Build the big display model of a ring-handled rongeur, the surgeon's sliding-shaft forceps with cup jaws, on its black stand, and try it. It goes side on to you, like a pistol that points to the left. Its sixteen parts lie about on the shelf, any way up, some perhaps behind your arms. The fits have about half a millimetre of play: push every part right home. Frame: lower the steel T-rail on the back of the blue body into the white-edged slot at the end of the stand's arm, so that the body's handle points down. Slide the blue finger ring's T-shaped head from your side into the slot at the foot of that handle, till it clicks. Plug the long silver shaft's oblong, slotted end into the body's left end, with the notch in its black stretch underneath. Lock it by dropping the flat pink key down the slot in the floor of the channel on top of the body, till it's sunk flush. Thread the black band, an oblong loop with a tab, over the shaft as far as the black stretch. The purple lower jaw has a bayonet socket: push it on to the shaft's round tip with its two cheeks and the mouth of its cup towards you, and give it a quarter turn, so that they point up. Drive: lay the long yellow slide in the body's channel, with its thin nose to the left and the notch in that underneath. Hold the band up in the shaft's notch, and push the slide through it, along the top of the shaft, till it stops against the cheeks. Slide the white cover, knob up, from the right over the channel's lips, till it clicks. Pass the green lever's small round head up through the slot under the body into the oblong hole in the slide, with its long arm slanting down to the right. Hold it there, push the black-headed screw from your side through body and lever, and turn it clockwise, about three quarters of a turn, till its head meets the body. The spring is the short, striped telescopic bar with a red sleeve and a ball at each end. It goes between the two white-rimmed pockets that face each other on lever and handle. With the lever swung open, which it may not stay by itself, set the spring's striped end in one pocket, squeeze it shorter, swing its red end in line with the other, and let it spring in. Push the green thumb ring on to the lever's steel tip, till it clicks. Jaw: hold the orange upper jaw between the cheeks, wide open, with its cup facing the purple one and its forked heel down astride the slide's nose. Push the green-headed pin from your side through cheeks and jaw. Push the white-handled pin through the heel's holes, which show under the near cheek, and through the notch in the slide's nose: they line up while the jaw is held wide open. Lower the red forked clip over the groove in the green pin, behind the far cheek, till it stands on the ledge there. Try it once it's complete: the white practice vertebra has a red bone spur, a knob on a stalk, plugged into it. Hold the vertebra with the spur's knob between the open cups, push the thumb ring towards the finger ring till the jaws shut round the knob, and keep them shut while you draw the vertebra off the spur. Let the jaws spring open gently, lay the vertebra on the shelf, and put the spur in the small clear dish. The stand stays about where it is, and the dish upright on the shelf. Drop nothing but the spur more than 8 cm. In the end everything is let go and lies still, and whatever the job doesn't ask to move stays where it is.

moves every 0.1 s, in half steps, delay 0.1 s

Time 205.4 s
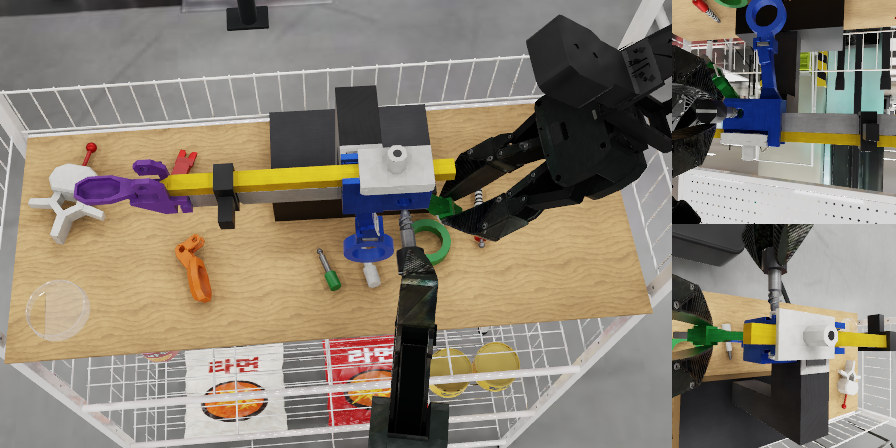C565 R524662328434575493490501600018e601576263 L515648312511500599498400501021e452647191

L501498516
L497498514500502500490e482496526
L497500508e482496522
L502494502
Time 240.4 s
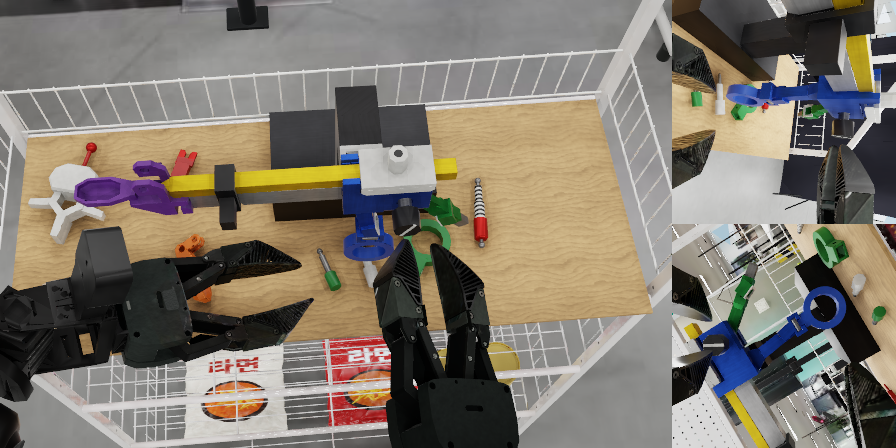C565 R516649315490501600414450492028e592619248 L492676317589534531533500406035e411622221

R492492501500506500500e497518484
R492492501e502518482
hold
hold
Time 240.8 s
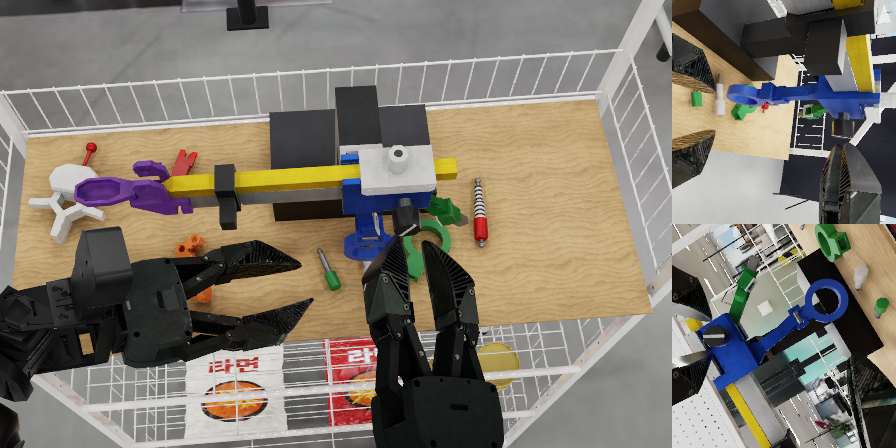C565 R515648315493501600414450494028e591621246 L492676317589534531533500406035e411622221

hold
hold
R497500508502502502500
R497502514502504502500
R495502516502504500500
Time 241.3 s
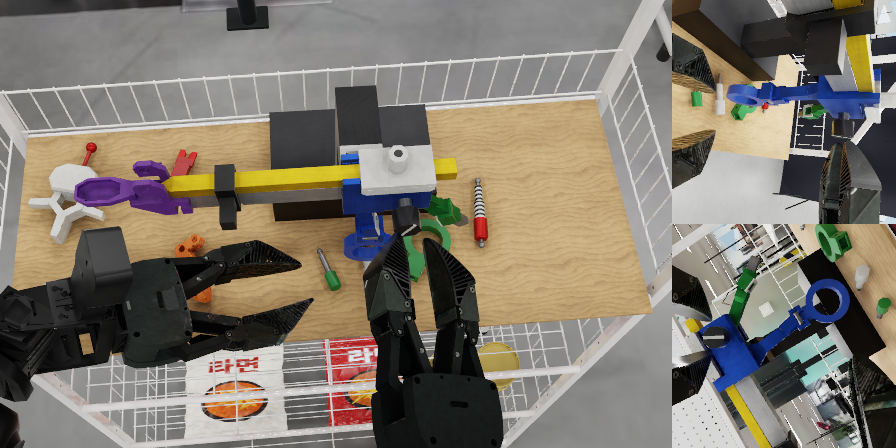C565 R515648316494500600414449495028e591622246 L492676317589534531533500406035e411622221

R495502510e495514488
R497500510e499514486
R503502512
R503500516
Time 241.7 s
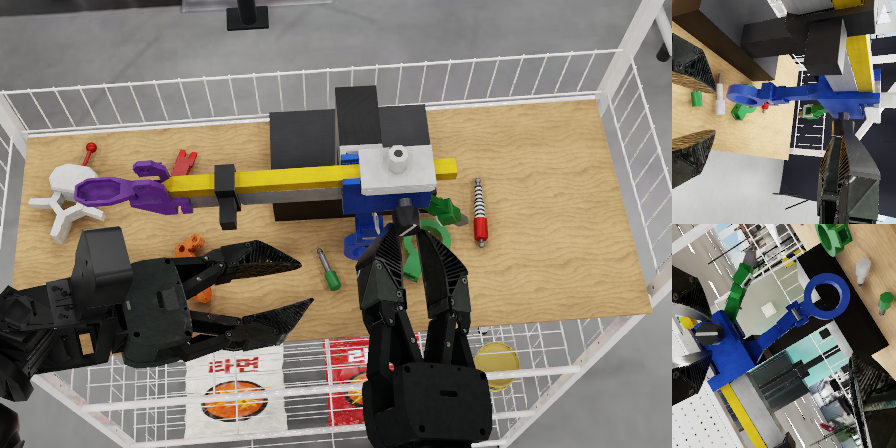C565 R514648318495500600414450495028e589624244 L492676317589534531533500406035e411622221

R501500512
R499498508502502502472
R498498504502502502472
R498500500500500500480
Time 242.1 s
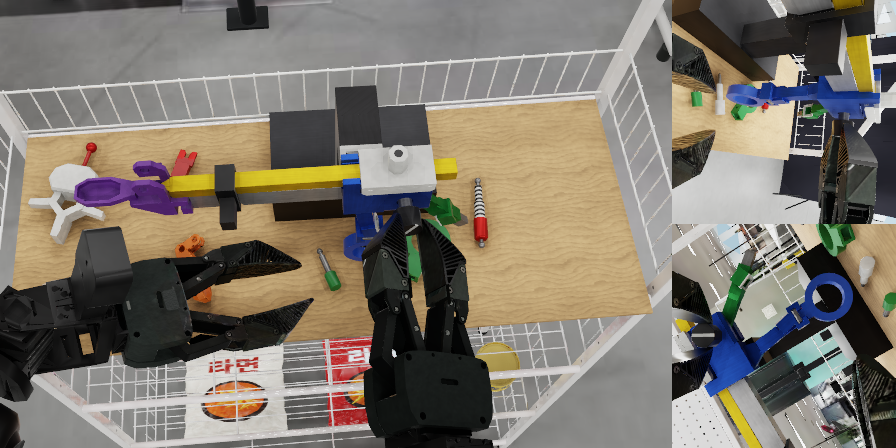C565 R514648320496499600414449496021e589624245 L492676317589534531533500406035e411622221

R498498500500500500480
R498498500500500500480
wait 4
R500500504500500504490
R499500506499500508490
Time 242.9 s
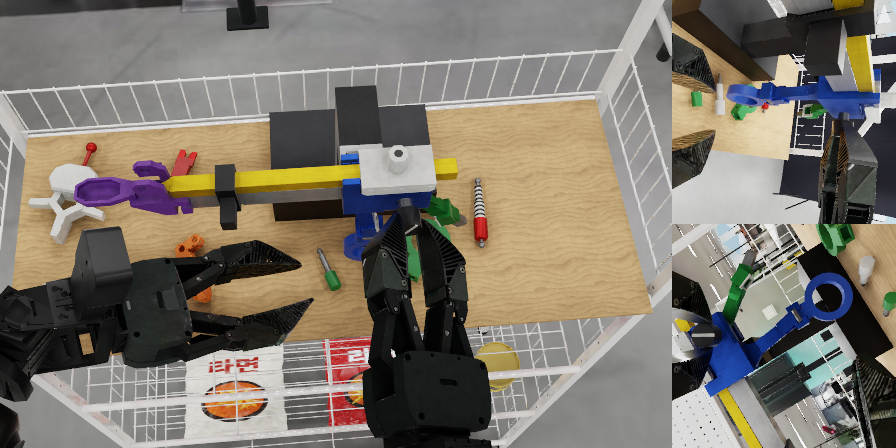C565 R514648320496499600414449496021e589624244 L492676317589534531533500406035e411622221

R500500504498500518490
R500500504498500526490
R499500506499500534490
R499500506498500540490
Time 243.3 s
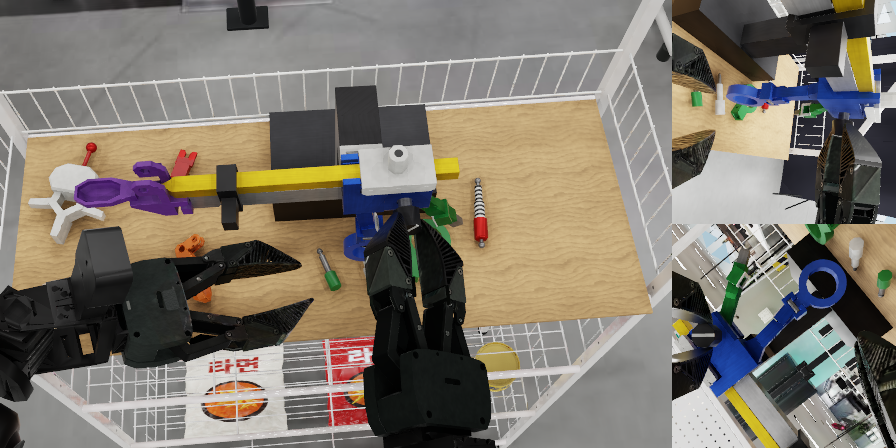C565 R514648320496500600423436497021e587626242 L492676317589534531533500406035e411622221

R500500504498500542490e483532466
R500500504498500540490e485534461
R502502504496502540490
R502502504496502542490
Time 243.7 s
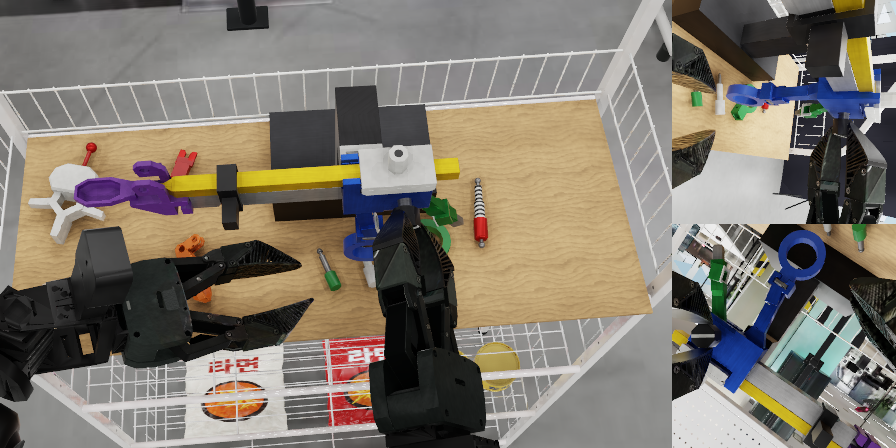C565 R514648321495499600442419496022e584631237 L492676317589534531533500406035e411622221

R502500504496500542490e489522467
R500502502496500540490e498528456
R500502502496500540490
R500502502496500542490
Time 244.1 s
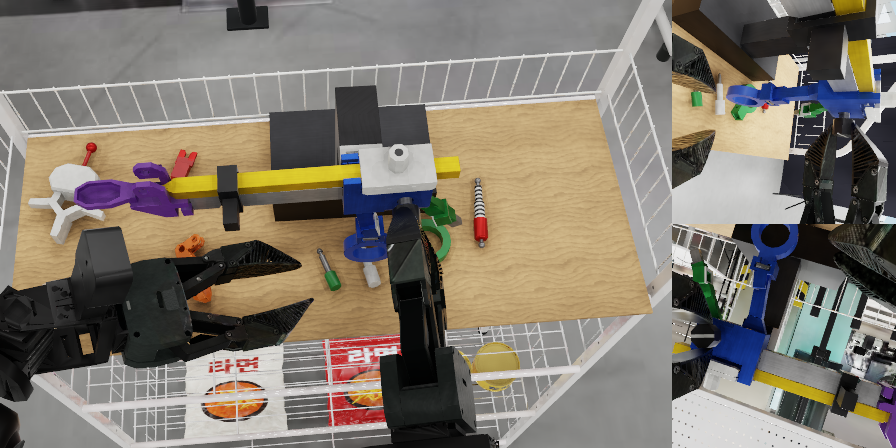C565 R515648321495499600471404498021e581636230 L492676317589534531533500406035e411622221

R500502502494500542490e498532434
R500502502494500542490e495534421
R500502502494500544490
R500502502496500544490
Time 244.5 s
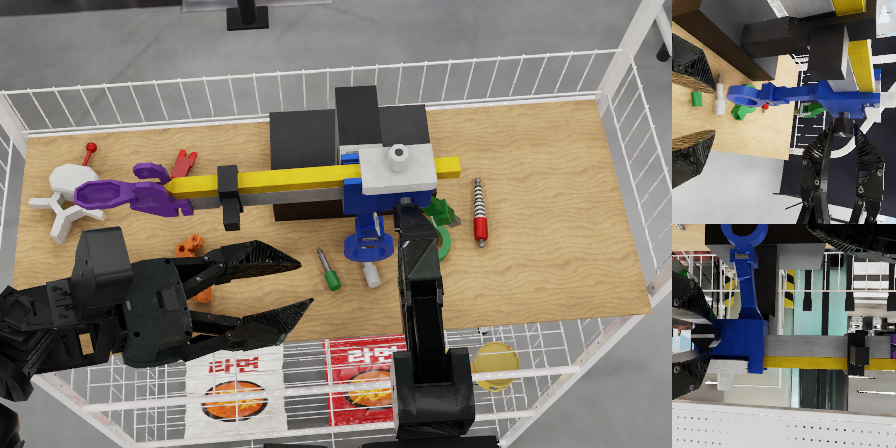C565 R515649321495500600500400500021e581641218 L492676317589534531533500406035e411622221

R500502502496500544490
R500502502496498544490
R500502502496498542490
R500502502496500542490
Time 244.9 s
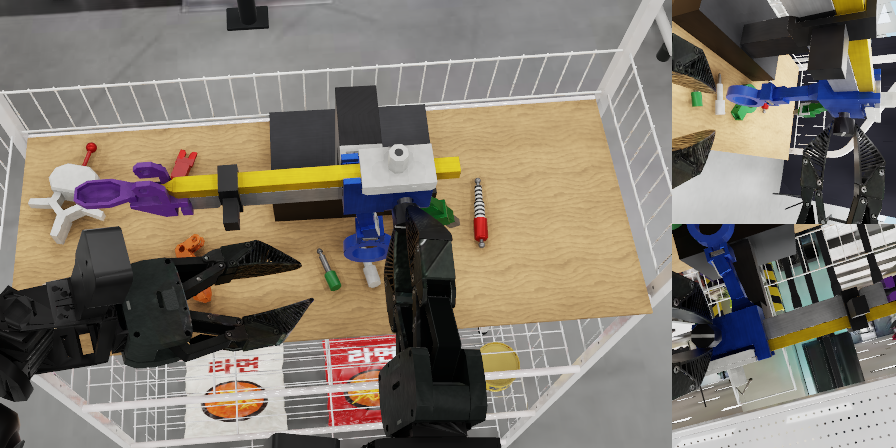C565 R515649321495500600527404501021e580644209 L492676317589534531533500406035e411622221

R498502502496500544490
R498502502496498544490
R498502502496498542490e504502482
R498502502496498542490e505500488
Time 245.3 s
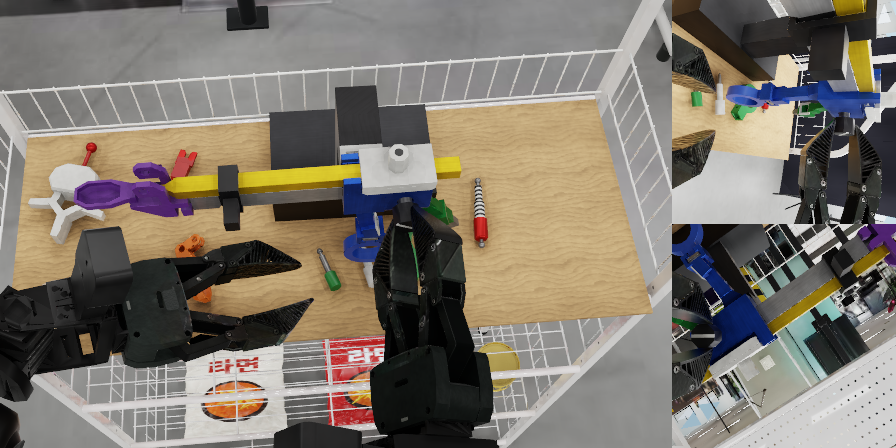C565 R514649321495500600557418503021e578646201 L492676317589534531533500406035e411622221

R498502502496498540490
R498502502496498542490
R498502502496500542490
R498502502496498542490e508500497
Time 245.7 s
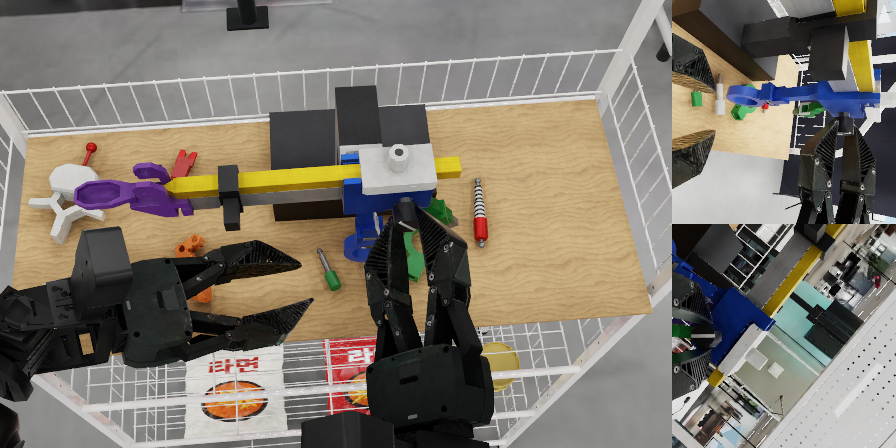C565 R514649321494500600579438505021e578646197 L492676317589534531533500406035e411622221

R498502502496498542490e516498505
R498500502496498540490
R496500502498498540490
R496502502498500542490e506500503
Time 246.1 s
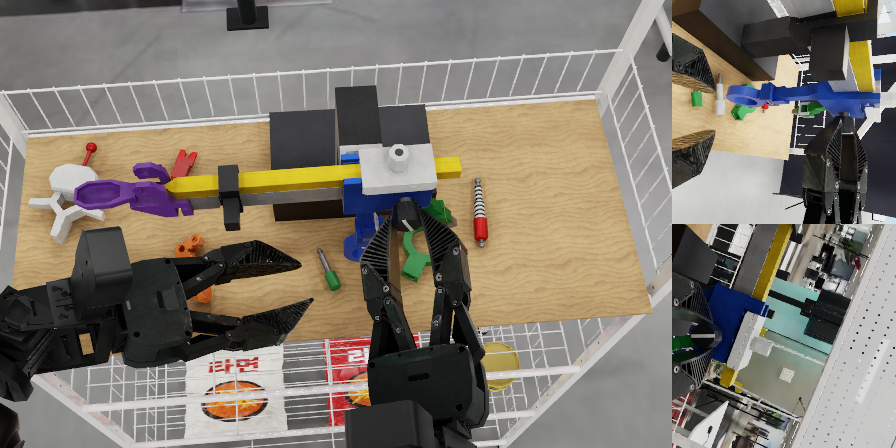C565 R514649321493501600593465506021e579646196 L492676317589534531533500406035e411622221

R496502502496500542490e511498509
R496500502499498538490
R498500502498498540490
R498502502496498542490
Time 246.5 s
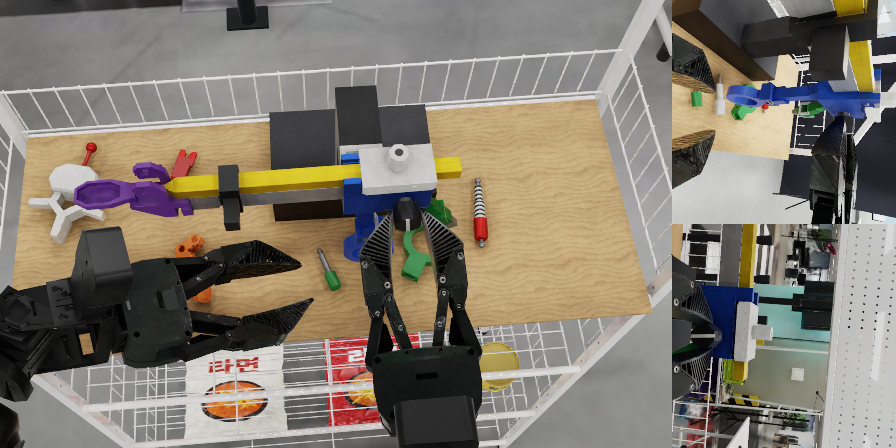C565 R514649322494500600600494506021e579646196 L492676317589534531533500406035e411622221

R498502502498498524490e509498511
Re519498518
hold
hold
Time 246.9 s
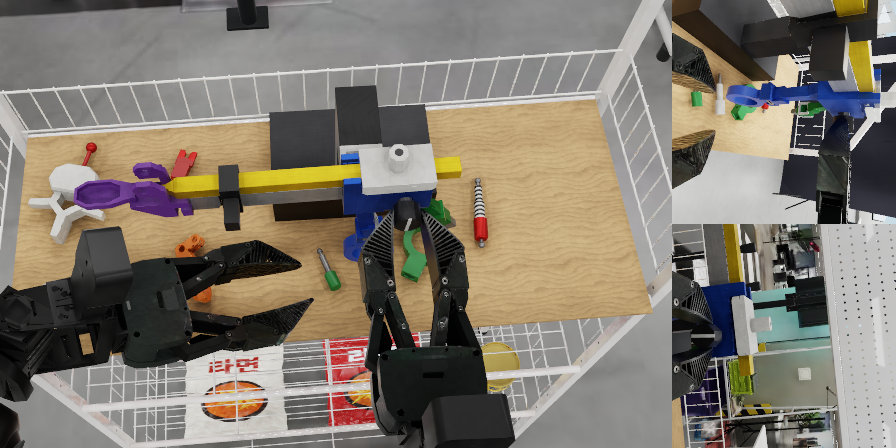C565 R514649322493500600599509507021e579646196 L492676317589534531533500406035e411622221

hold
R498500502499498516490
R496500502497498534490
R496500502498498540490
R498500502498500540490e503500516
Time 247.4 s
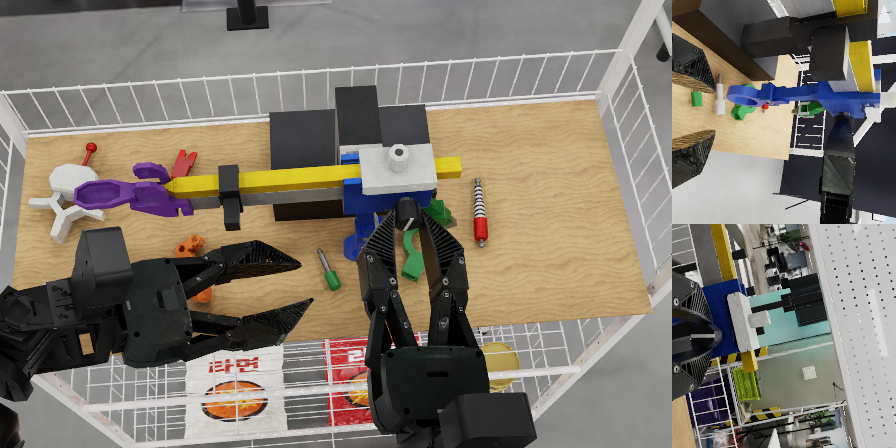C565 R514649322493500600597524507021e578646195 L492676317589534531533500406035e411622221

R498500502498500540490e510498523
R496500502499498538490
R498500502498498540490
R498500502498498540490
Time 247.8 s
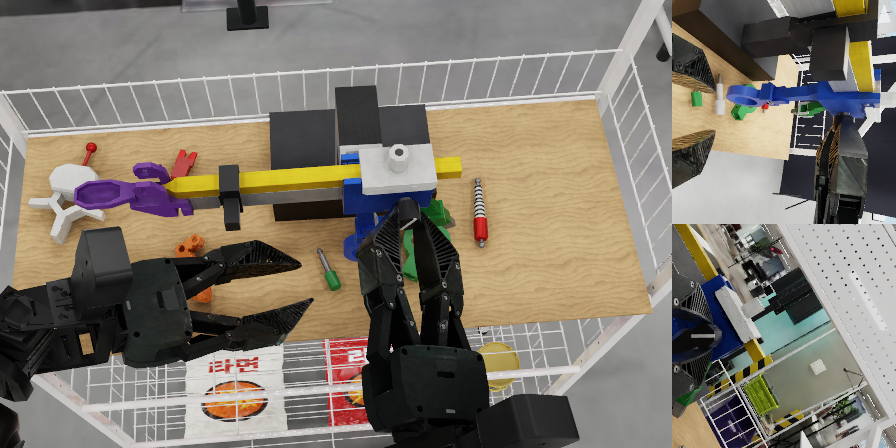C565 R514649322493500600587549506021e577646197 L492676317589534531533500406035e411622221

R498500502498498540490e499500516
R498500502496500540490e504498522
R496498502499500538490
R498500502498498540490
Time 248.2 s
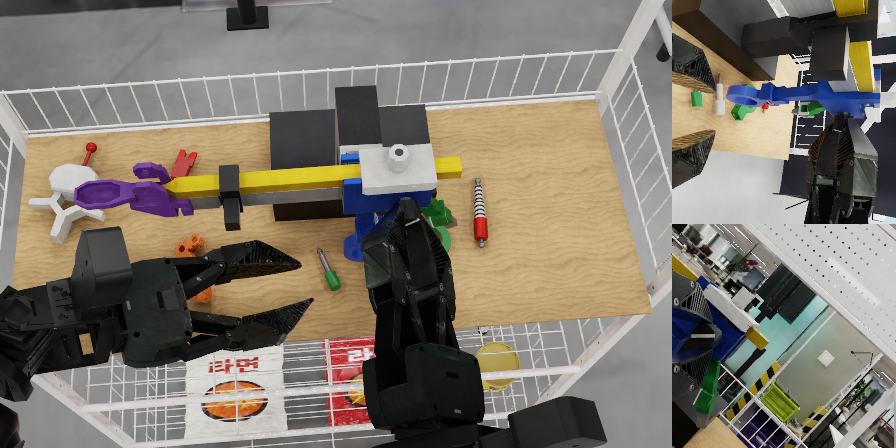C565 R514649322493499600566575505021e574646198 L492676317589534531533500406035e411622221

R498500502498498540490e495500510
R498500502496500540490e501500516
R498498502499498538490
R498498502499498538490
